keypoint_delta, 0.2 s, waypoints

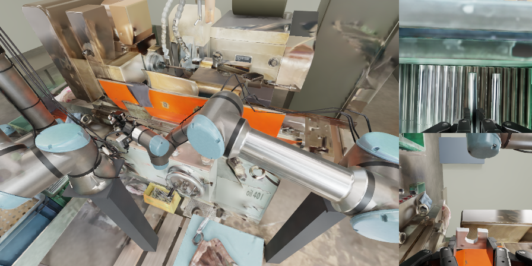R -418 547 653, -80 0 60, 0 -100 0, 46. L -792 785 504, 0 100 0, -94 0 35, 11. Camera 887, -3 71 70, 100 4 0

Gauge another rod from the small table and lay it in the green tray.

R500499499501462500500543501 L499509501508500497493500503
